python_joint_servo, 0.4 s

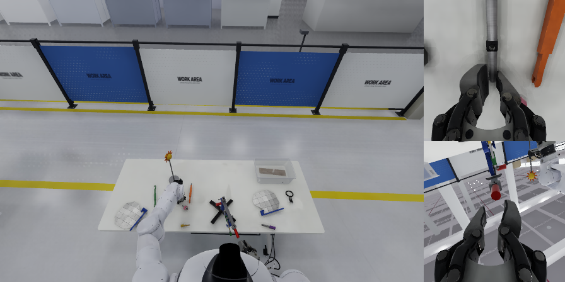R joints -135 -65 75 -129 108 -1 7, 261 -116 165, 88 41 -23, -35 90 26, 27. L joints 22 -68 -20 -36 19 13 -54, 581 283 15, 26 1 -96, 4 -100 0, 11. Camera -101 44 1323, 70 2 -71, 3 -100 0
right.servo_j([-2.363, -1.142, 1.309, -2.252, 1.879, -0.012, 0.125])
right.gripper.move(0.027)
left.servo_j([0.387, -1.194, -0.347, -0.628, 0.325, 0.228, -0.946])
left.gripper.move(0.011)

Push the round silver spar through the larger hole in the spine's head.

left.servo_j([0.369, -1.126, -0.351, -0.766, 0.325, 0.293, -1.009])
left.gripper.move(0.000)
